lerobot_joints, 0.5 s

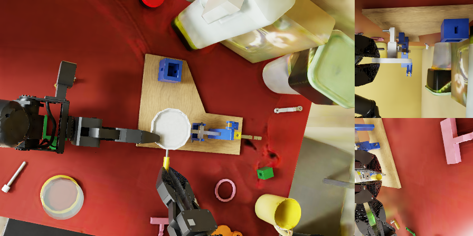R joints 92 -161 -34 -130 75 57 63, 350 29 72, 65 36 -67, -19 93 31, 12. L joints -55 52 -93 -71 125 38 -54, 410 88 96, 20 -98 0, 0 0 100, 9. Camera 366 336 868, 12 -35 -93, 28 -89 37
{"right_j1.pos": 91.8, "right_j2.pos": -161.1, "right_j3.pos": -33.5, "right_j4.pos": -130.4, "right_j5.pos": 75.5, "right_j6.pos": 56.7, "right_j7.pos": 63.2, "right_grip.pos": 13, "left_j1.pos": -54.6, "left_j2.pos": 51.6, "left_j3.pos": -93.2, "left_j4.pos": -71.1, "left_j5.pos": 125.4, "left_j6.pos": 37.8, "left_j7.pos": -53.6, "left_grip.pos": 10}

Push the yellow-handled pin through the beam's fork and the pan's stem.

{"right_j1.pos": 91.8, "right_j2.pos": -161.1, "right_j3.pos": -33.5, "right_j4.pos": -130.4, "right_j5.pos": 75.5, "right_j6.pos": 56.7, "right_j7.pos": 63.2, "right_grip.pos": 0, "left_j1.pos": -54.6, "left_j2.pos": 51.0, "left_j3.pos": -93.1, "left_j4.pos": -71.2, "left_j5.pos": 125.9, "left_j6.pos": 37.5, "left_j7.pos": -53.1, "left_grip.pos": 0}
